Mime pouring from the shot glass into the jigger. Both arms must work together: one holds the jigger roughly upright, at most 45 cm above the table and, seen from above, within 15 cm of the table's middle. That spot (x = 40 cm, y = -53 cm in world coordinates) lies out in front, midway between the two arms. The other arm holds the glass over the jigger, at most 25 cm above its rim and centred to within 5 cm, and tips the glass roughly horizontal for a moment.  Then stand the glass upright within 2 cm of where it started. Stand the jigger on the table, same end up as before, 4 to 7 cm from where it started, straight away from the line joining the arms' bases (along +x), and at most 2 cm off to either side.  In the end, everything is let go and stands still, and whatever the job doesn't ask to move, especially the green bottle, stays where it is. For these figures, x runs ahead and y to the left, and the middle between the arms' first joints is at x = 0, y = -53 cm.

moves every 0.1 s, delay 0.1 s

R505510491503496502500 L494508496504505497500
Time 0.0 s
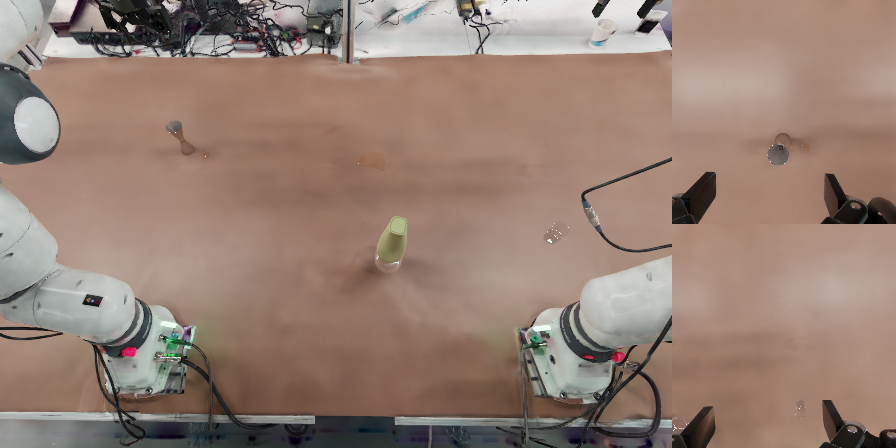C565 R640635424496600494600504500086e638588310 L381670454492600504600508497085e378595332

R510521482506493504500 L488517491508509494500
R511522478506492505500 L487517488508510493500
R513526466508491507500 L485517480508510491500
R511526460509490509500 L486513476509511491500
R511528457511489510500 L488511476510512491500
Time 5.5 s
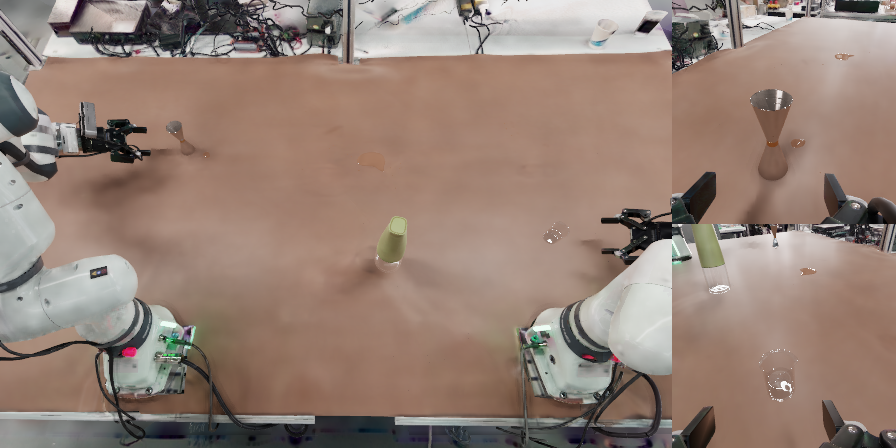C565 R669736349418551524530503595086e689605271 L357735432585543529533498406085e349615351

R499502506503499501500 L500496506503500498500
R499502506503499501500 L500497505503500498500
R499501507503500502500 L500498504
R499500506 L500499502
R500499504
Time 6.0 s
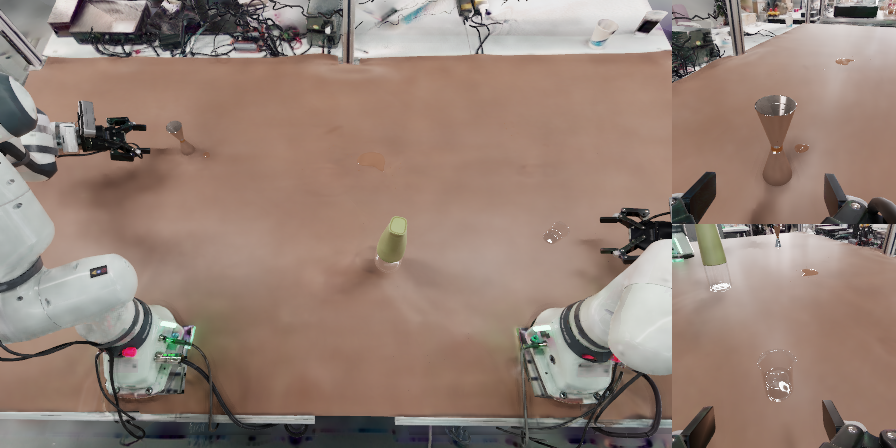C565 R669737351417550525528499596086e691608269 L357734433586540530533500405085e348616352

hold
R501499498
R501500497
R500499497
R499499497
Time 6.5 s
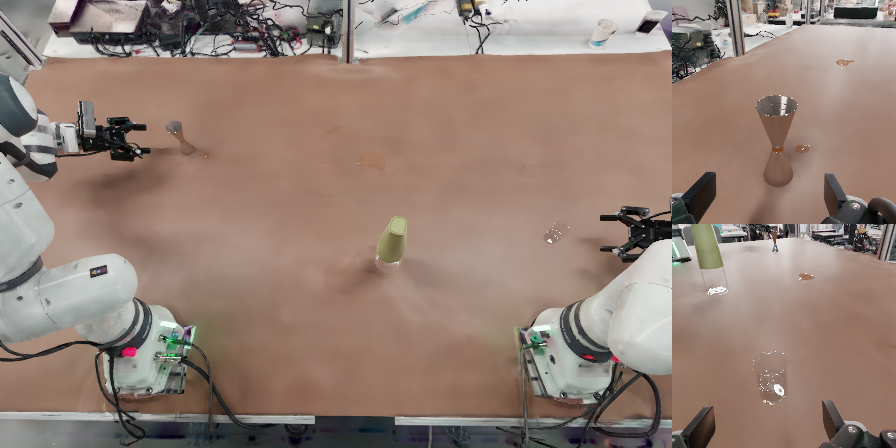C565 R669737351417549526530499596086e693610267 L357734433586540530533500405085e348616352

R499499498
R499499498
R499499498
R499499498
R486507501 L513506504
R473514505 L525512508
R466519507 L533517509
R460523511 L537522510
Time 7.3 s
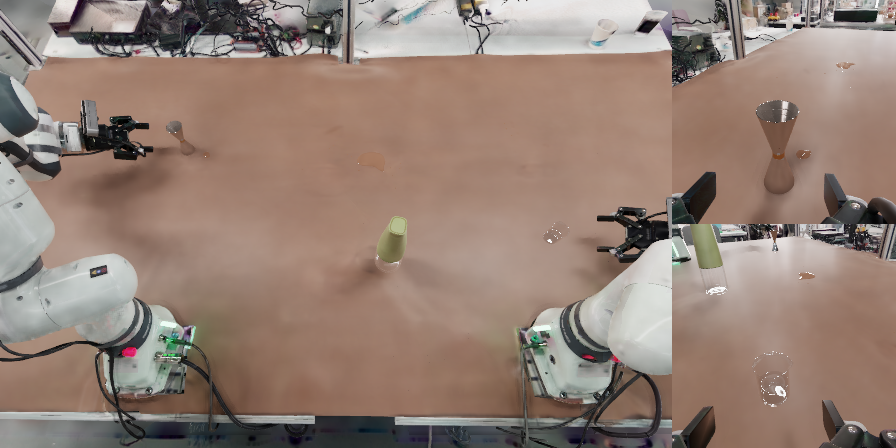C565 R666738351417550526529500596086e693610268 L360734435587539530533500405085e348616352

R462523512 L535523508
R466521513 L530521506498499503500
R472518512 L523518504499499503500
R480514509 L515513501499499503500
R484512508 L511511500
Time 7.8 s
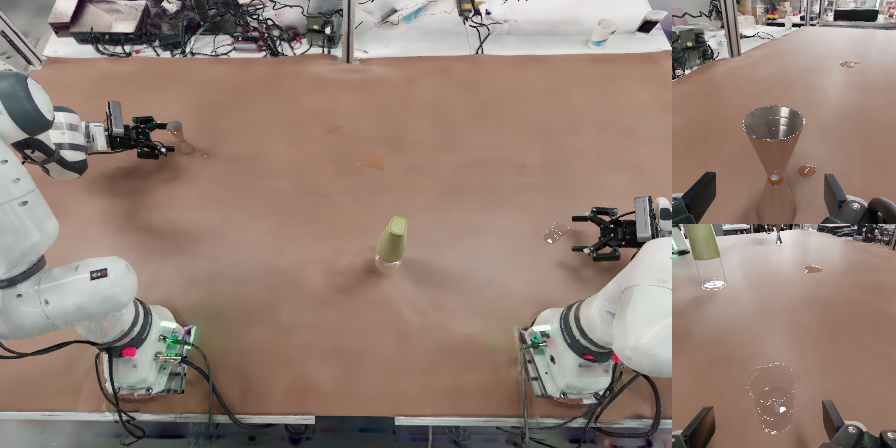C565 R654745355417551524528500596086e697613271 L373740439587539529532500405085e352619356

R486512507 L509510500
R486512506 L509510500
R486511505 L510511500
R486511505 L510511499
R487511505 L510511499e500500500
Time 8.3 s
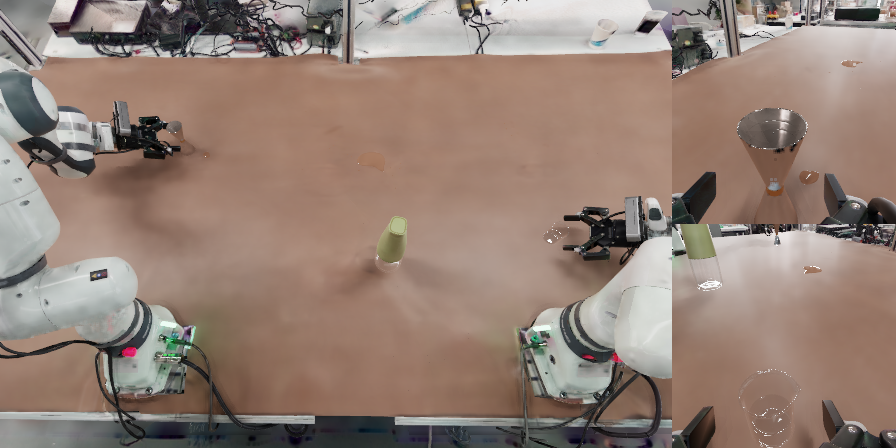C565 R651747356417550525528500596086e700616272 L376742440587539530532500405085e353620357

R487511505 L510511500e500500500
R489510504 L507509499
R491508503 L503507498
R493507502 L500506497
R495507501 L498505497
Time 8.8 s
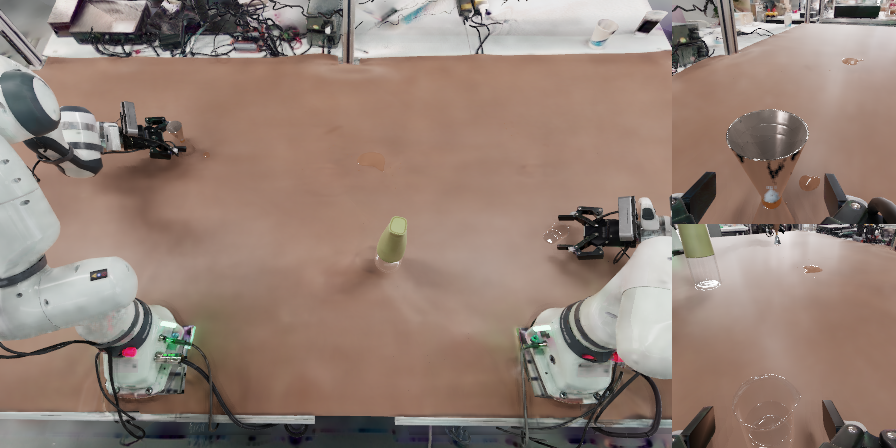C565 R648748357417550525528500596086e701617273 L379743441587540529532500405085e353620357

R495507501 L499505497
R495506501 L499505497
R495505502 L500504497
R496503502 L501502497
R498502501 L501500498
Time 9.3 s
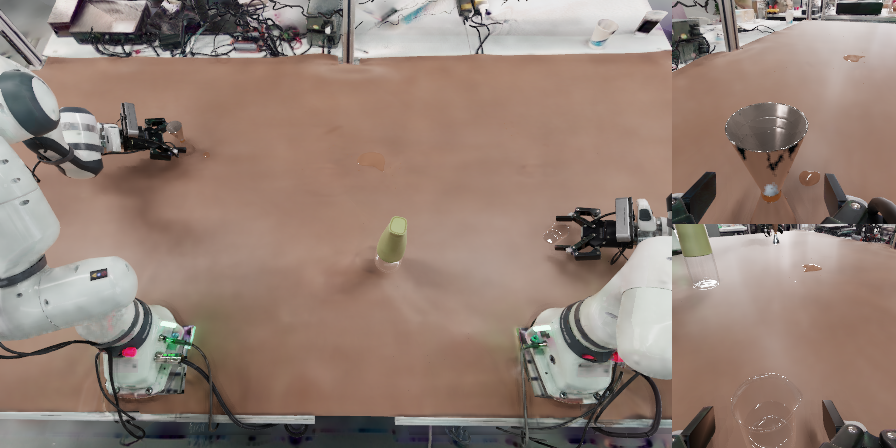C565 R647750357417550525529500596086e702619273 L379745440586541530533500405085e353620357

R500500501 L500499499
L500498499
R502499500 L500498500
R502499500 L500498500
R502499500 L500498500
R502499500 L500498500
R502499500 L500498500
R502499500 L500498500
R502499500 L500498500
R502499500500500499460 L500498500500500500460
R502499500500500499460 L500498500500500500460
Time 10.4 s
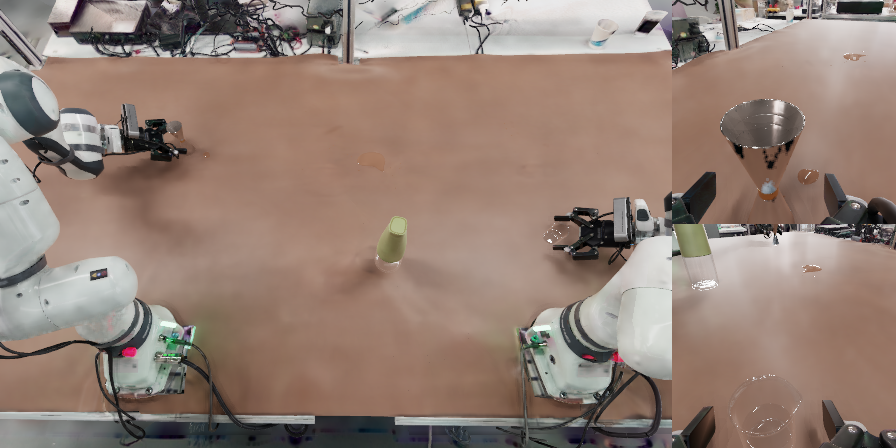C565 R646750358417549525529500596085e703619273 L379745440586541530533500406084e353620357

R502499500500500499460 L500498499500500500460
R501499499500500500460 L500498499500500500460
R501499499500500500460 L500499499500500500460
R501499499500500500460 L500500499500500500460
R501499499500500500460 L500500499500500500469
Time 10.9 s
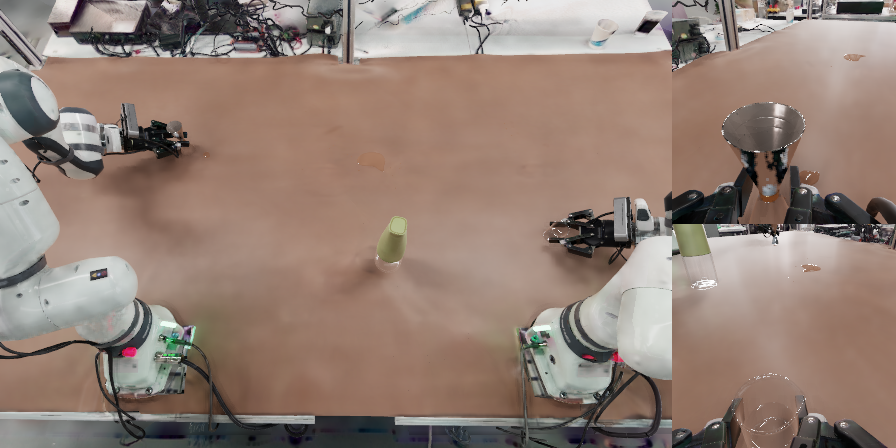C565 R647750358417550525529500596044e703619273 L379744440586541530533500406019e353620357

R501499499500500500460 L500501499500500500481
L500501499500500500481
L500501499500500500481
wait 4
R499483499 L501486499
R498467500 L502471499
R489452507 L513455497
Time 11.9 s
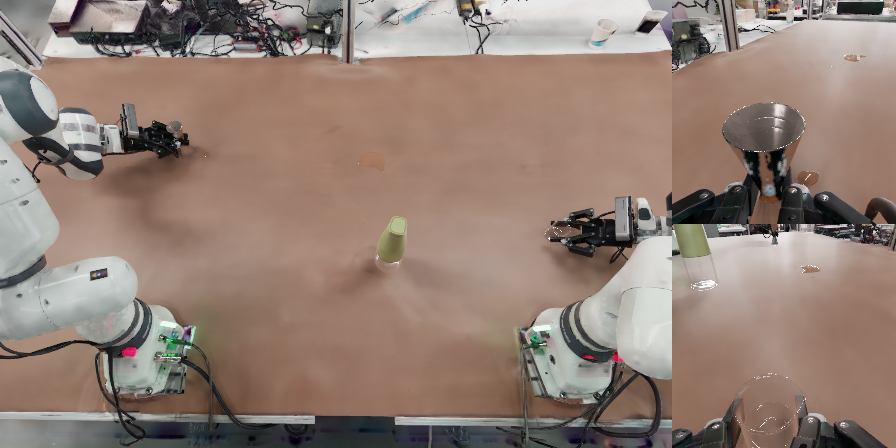C565 R647746359416548526529498596044e700617272 L379743440586541530533501406019e354617355

R481445511 L523443496
R470458514496500498490 L536452492
R464472516496499498490 L544466490
R461483520496499499490 L548481489
R472491518 L536491493
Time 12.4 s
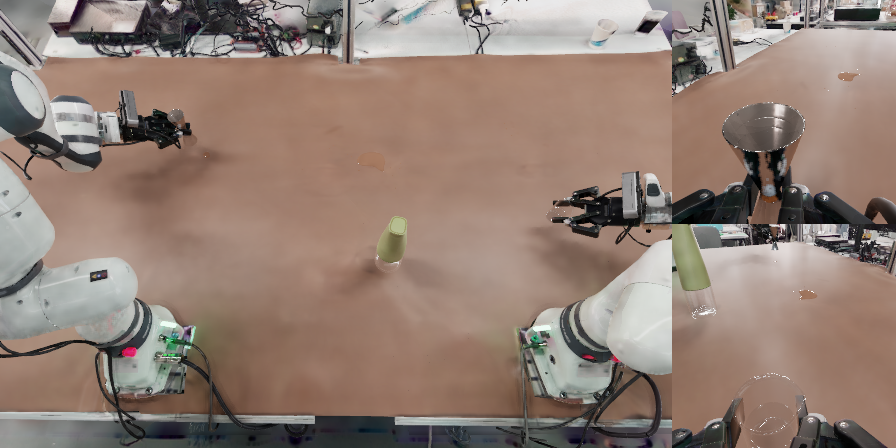C565 R638730366416550524527499596044e692608270 L390729437586540530532502405019e358608348

R471492522 L535495495498500500490
R468490526 L535495497
R462487530 L539494497499501499490
R467488526 L532493499
R464485527501502502490 L534492499
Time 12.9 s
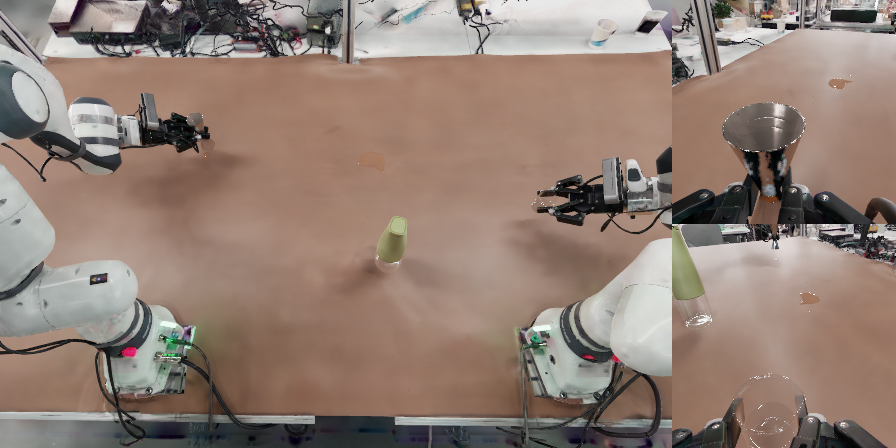C565 R629727372418553521525501597044e692606276 L404729433587541528531499405019e364605346

R462482529501503503490 L535491499
R456478533502503504490 L540491498501501501490
R463480528502503505490 L533491499
R460479527502503505490 L535491498
R459478527502503506490 L536490499
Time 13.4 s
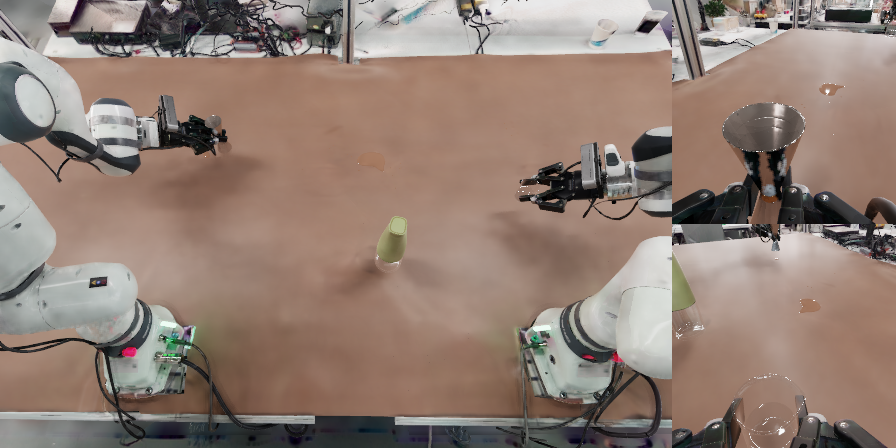C565 R617724378418554520524500597044e694607283 L417729430587541527530499405019e368603344

R454475529501503506490 L541491498501501500490
R461478525501503506490 L533491499
R460477525501503505490 L535491499
R459476526501504505490 L536490500502501499490
R455473529501504506490 L541490499
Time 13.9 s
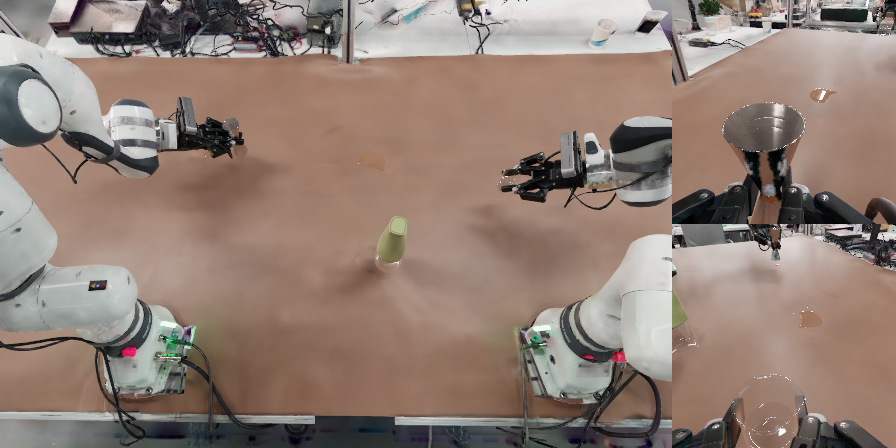C565 R605720384418554520523500597044e696609290 L430728427587541526529499404019e372602343

R462475525501503506490 L534490501
R460475525501503506490 L536490500501501500490
R458474525501503506490 L538489500
R453471526501503506490 L543489500501501500490
R461475522500503506490 L535489501
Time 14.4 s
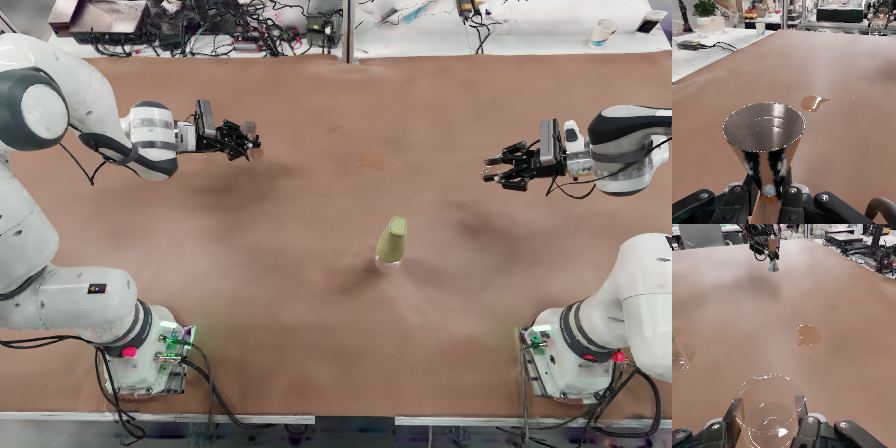C565 R594715389419555520523499597044e696610298 L442728424588542525528499404019e376601342

R459474521500503506490 L537489501
R458474521500503506490 L538489501502501499490
R453472522500503507490 L543488501
R460475519500503507490 L536489503
R458475518500503507490 L539489503502501499490
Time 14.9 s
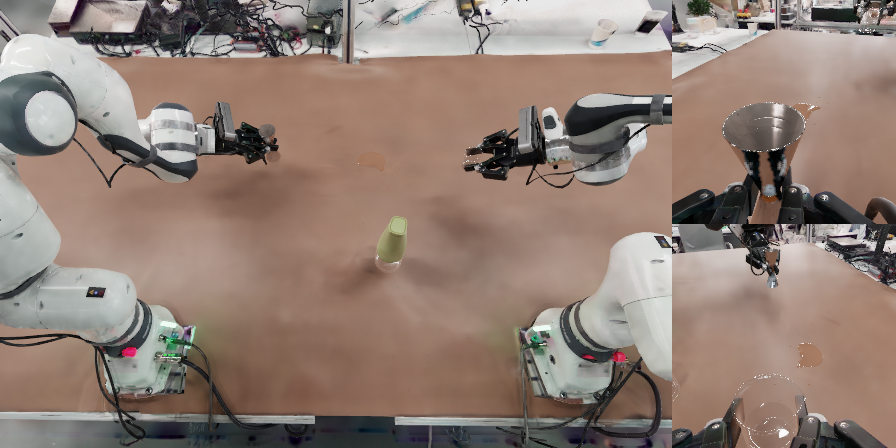C565 R580710393419555519522498598044e694611308 L455727420588542523526499403019e380601341

R457474518499503507490 L541488504
R453471518499503507490e495515536 L546488505502501498490
R461475516499503507490 L539488508
R459475516499503506490 L541489508
R458476516499503505490 L544490509502501498490
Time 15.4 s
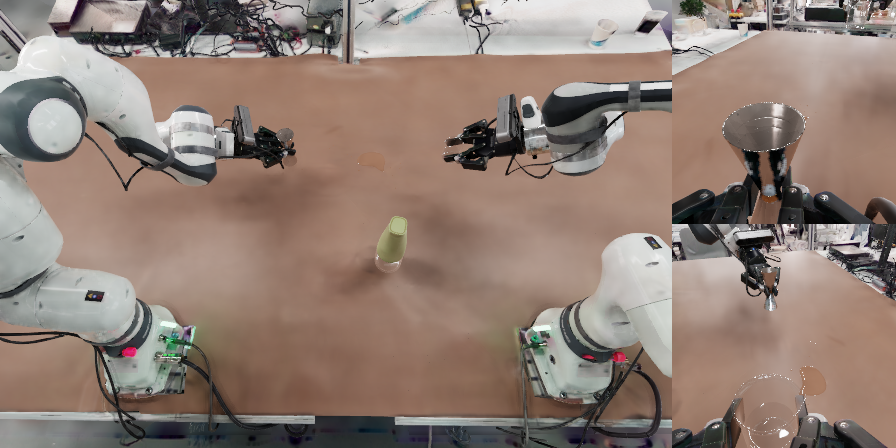C565 R565704397418554519521498598044e689612319 L468726416588542522524499403019e385601340

R453475517498503505490 L549491508
R462479515498503505490 L542492510e520508505
R460479514498503505490 L545494510e522509506
R460479514498503504490 L547496510501501498490
R456478515498503504490 L551497510
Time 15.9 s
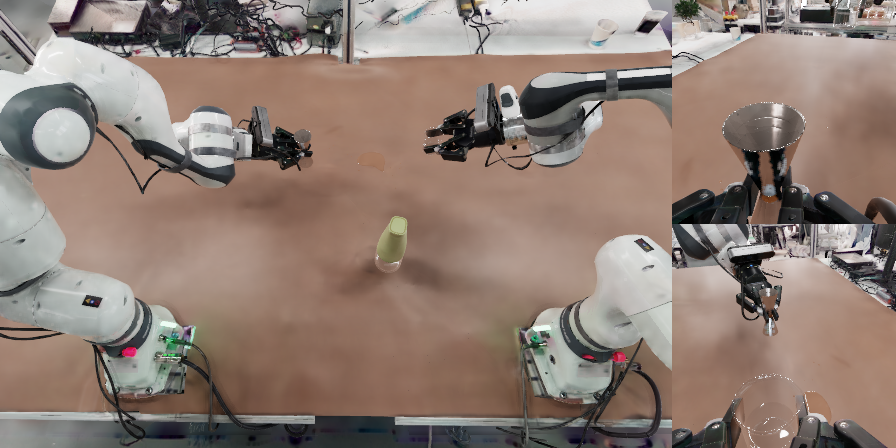C565 R552698400417552518521498598044e683612328 L481724412588542520523500403019e390601339

R464483514498503503490 L542498513
R462483514498503503490 L545500513
R461485515498503502490 L548500512500500498490
R457484516498503501490 L554499510
R465488515498503501490 L547499511e524516510
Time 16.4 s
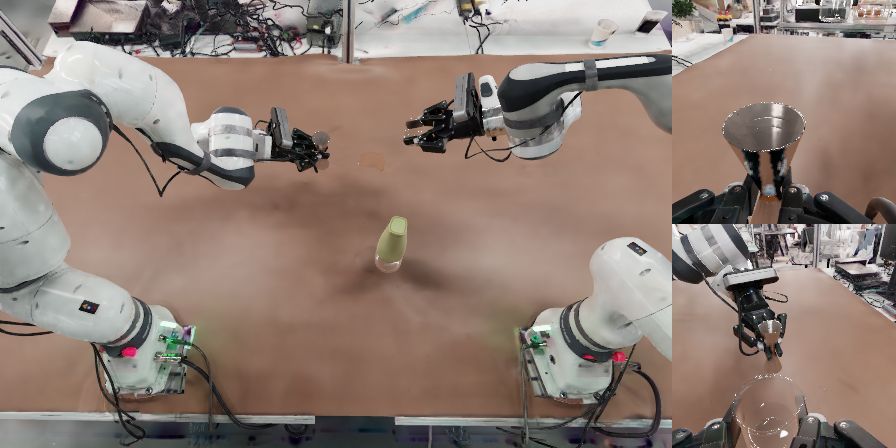C565 R537691401415550518520499598044e676612335 L493723409588543519521500402019e395602339

R464488515498503500490e469497517 L549499510500501497490e527517509
R463488515499503500490 L549500510
R463487515499503500490 L549500511
R466488515 L545500512
R470490514 L541500513
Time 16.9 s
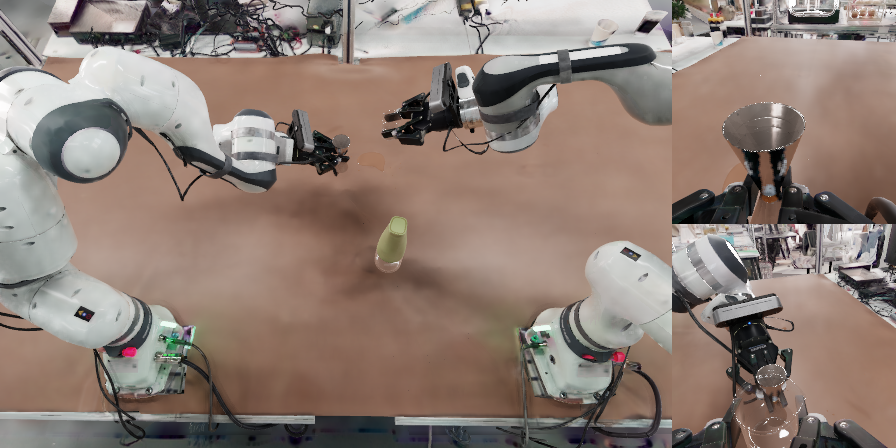C565 R524686403415549517519500598044e666610340 L507722406589543518519501402019e401605339

R476492514500503499490 L536500514
R480493514500503499490 L533500514
R483494514500503499490 L530500514e521514505
R486495513500503500490 L528500514e521514503
R487496512 L526500513
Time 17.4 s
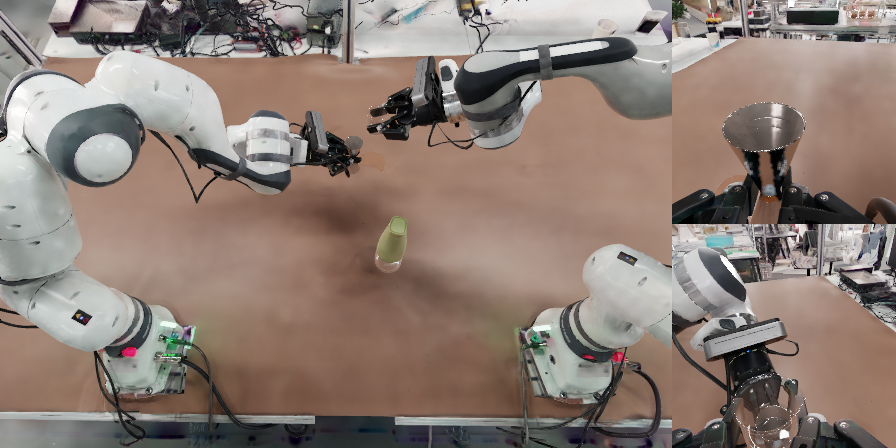C565 R517683404415550517520500598044e659608341 L513722405589543518519501402019e405607339

R488497511 L526499513
R488497512499503500490 L525499513
R488497512499503500490 L524499514
R491497511499503500490 L521500515
R493498510 L519501515
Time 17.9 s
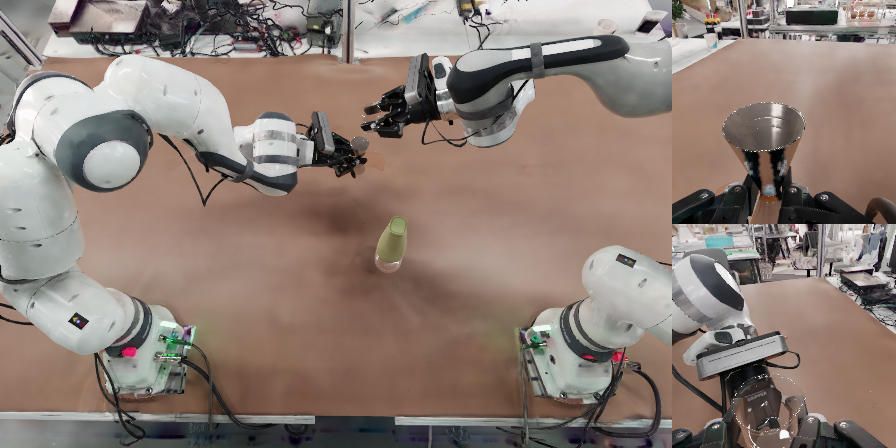C565 R514682405415550517520500598044e656608342 L517722405589542518519501402019e408607338

R496499510 L517501515e515511503
R497500510 L516501515e514511503
R497500510 L516500514
R497500510 L517498513499500497490
R497500509 L516498512500500497490
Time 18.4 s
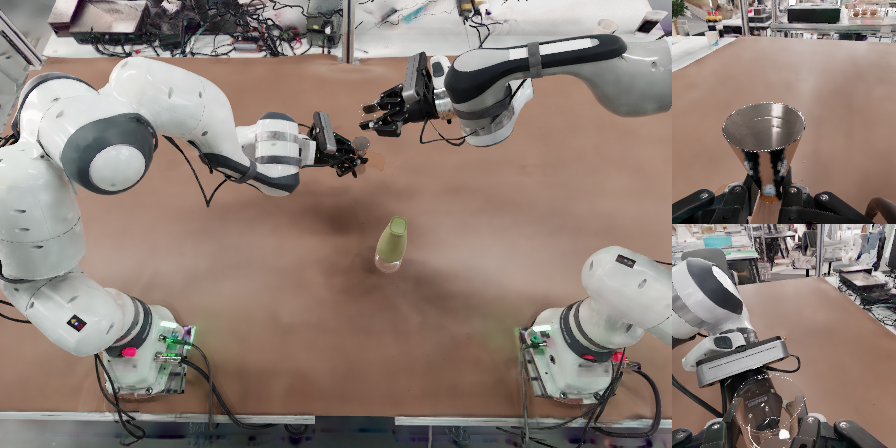C565 R513682406415550518521500598044e655607342 L518723405588543518520500402019e410608338

R497499506 L513497511
R498499503 L508497508
L503497505
L500496501
L498497499
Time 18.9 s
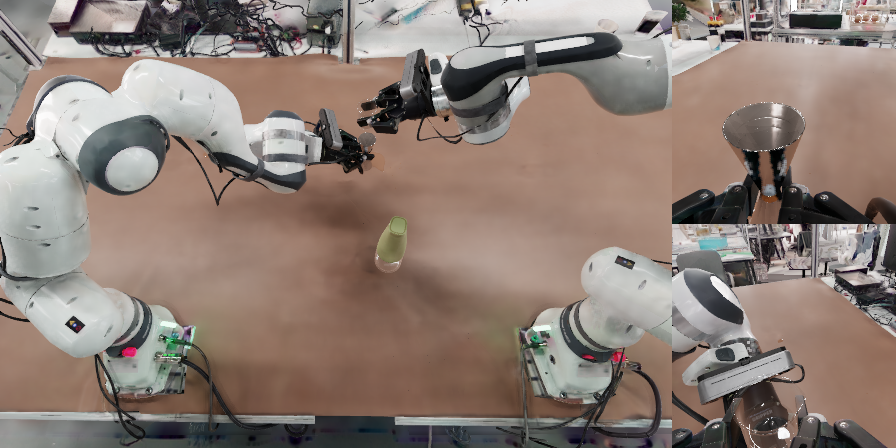C565 R512682407416550519522501598044e654608342 L522723409589541519520500402019e412611339

L498497497
R501501499 L498497497
R501501499 L498497497
R501501499 L498497497
R501501499 L498497497
R501501499 L498497497
R501501498 L498498497
R501501498 L498498497
R501501498 L498498497
L498499497
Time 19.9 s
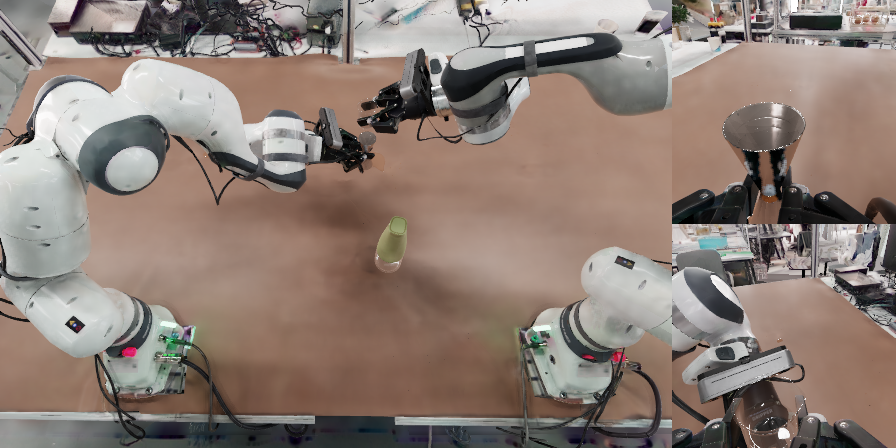C565 R512682407416550519522500598044e654608342 L522722409589541519520500402019e412611339

L498499497
L498500497
L499500498
hold
hold
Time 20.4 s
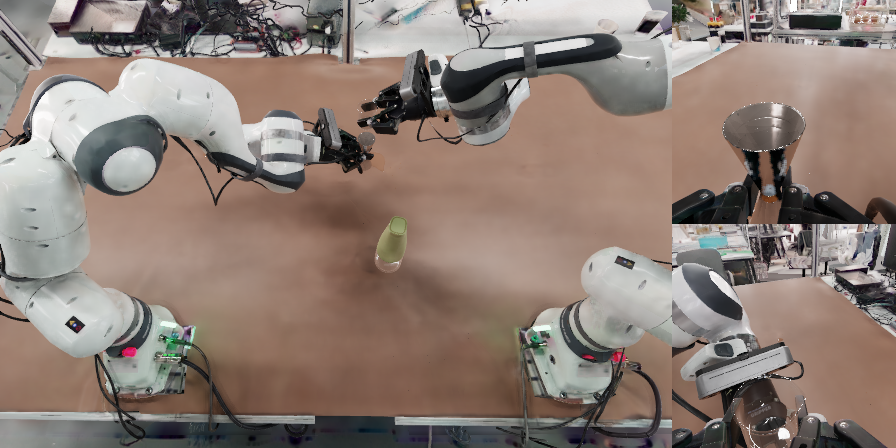C565 R512682407416550519522500598044e654608342 L521722408589541518520500402019e411610339

hold
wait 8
R500500500491505502490
R500500500481511504490
R500500500467519507490
R499500500457526509490
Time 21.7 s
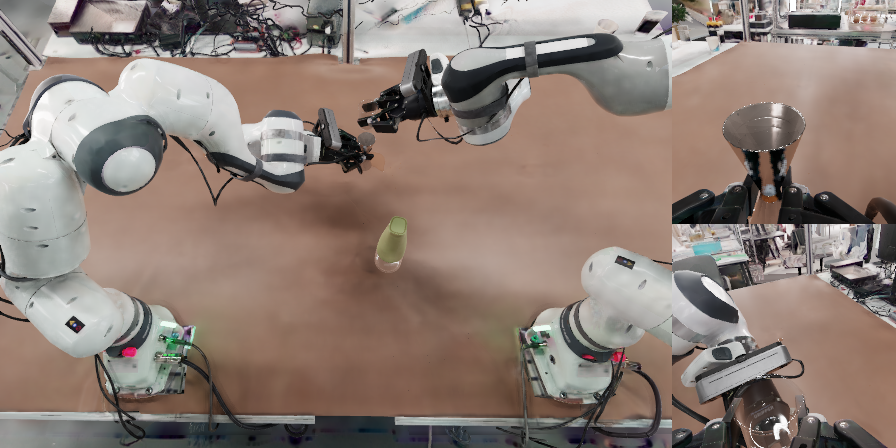C565 R513682407416550519528512595044e654608342 L521722408589541518520500402019e411610339

R498497502449530510490
R497495504446533511490
R496493505444534511490e475476477
R496493506443535510490
R495494506443535510490
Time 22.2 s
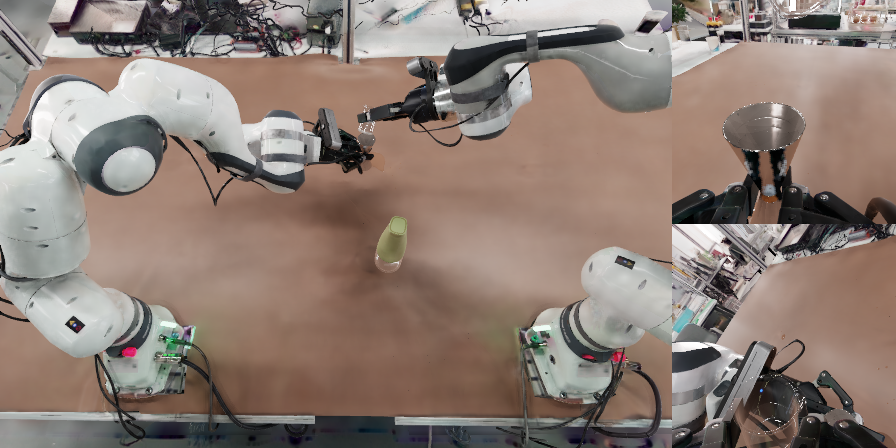C565 R514683405415549517551571549044e652605340 L521722408589541518520500402019e411610339

R495494507443536509490
R494492508448534509490
R494490508452532508490e471479474
R494489508469522506490
R494489508483513504490
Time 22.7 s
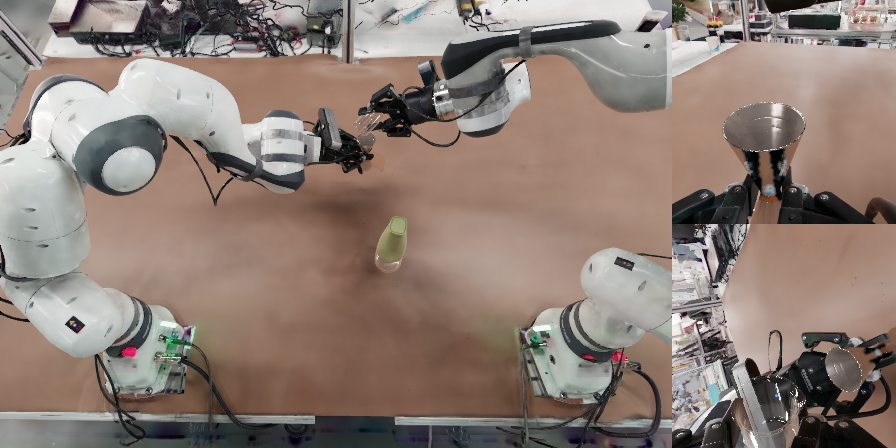C565 R514684405416551517543583464044e646599334 L521722408589541518520500402019e411610339

R494489508494506503490
R495490508498504502490
R494490508499503502490
R494489507
R494490506
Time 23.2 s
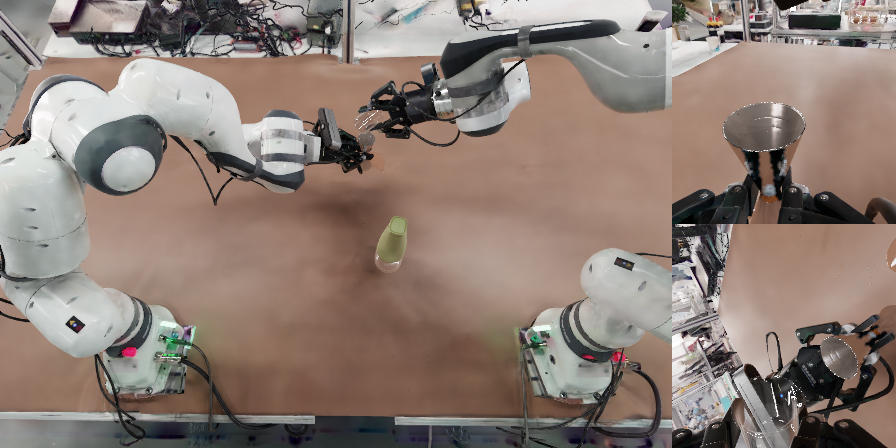C565 R513683406415550518539581456044e644598332 L521722408589541518520500402019e411610339

R496493504
R499497502
hold
R502502500
R502503500
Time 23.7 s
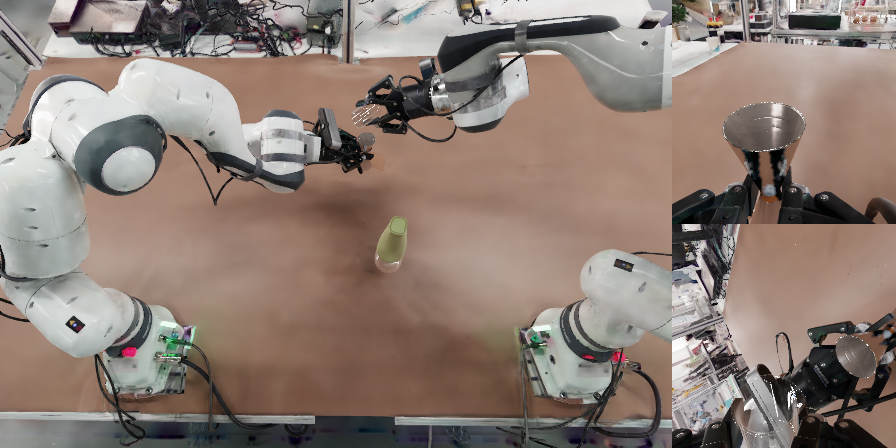C565 R512681407416550520538582457044e641597330 L521722408589541518520500402019e411610339

R501503499
R501503499
R500502498
R500502498
R500502498
R500502498
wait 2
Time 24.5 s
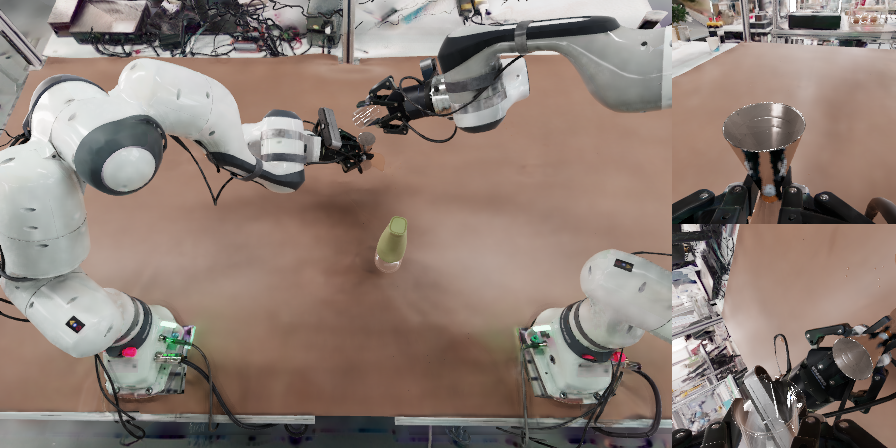C565 R513682407416550520539581457044e641597330 L521722408589541518520500402019e411610339

hold
hold
hold
hold
hold
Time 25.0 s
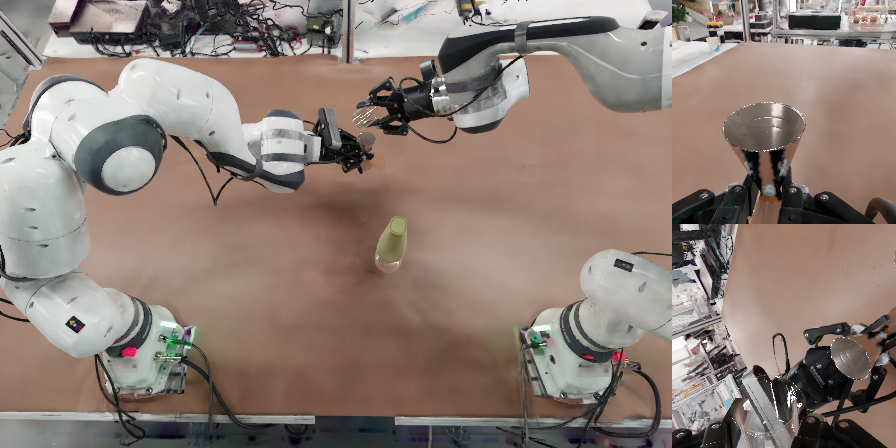C565 R513682407416550519539581457044e641597330 L521722408589541518520500402019e411610339

R500498501
R500498501
R500498501
hold
hold
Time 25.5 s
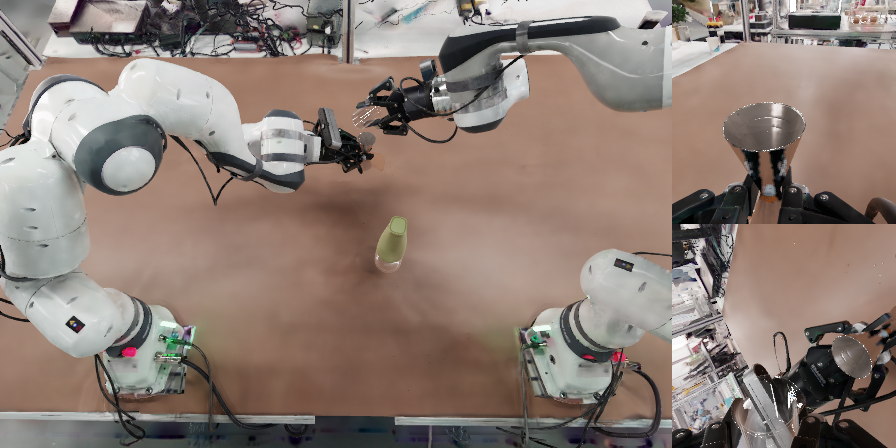C565 R513682407415549519538582457044e642597331 L521722408589541518520500402019e411610339

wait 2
R500500501512493497490
R500500501524486495490
R500500501541476492490
R500500501552469489490
R499501500559464488490
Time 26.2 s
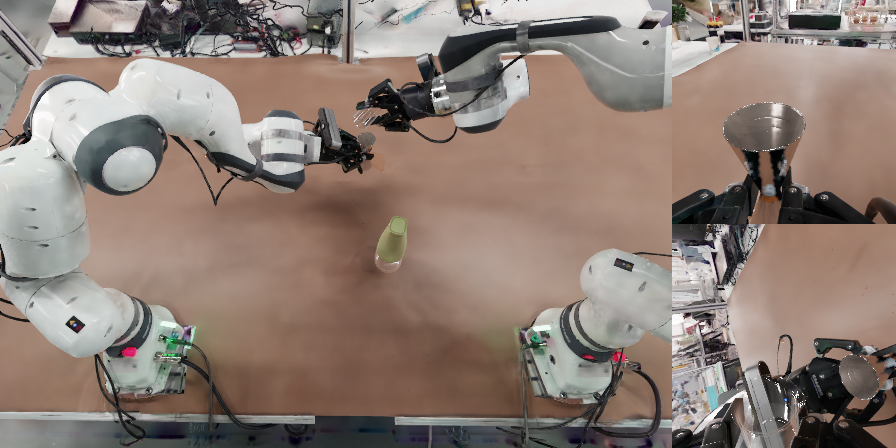C565 R513681407416550520548587487044e643598332 L521722408589541518520500402019e411610339

R499502499561462488490e527525530
R499503497562461488490e529528531 Le505499495
R499504495562460488490 Le506499494
R513510492545471491490 L486501504
R527516490527482494490 L473500507500499500490
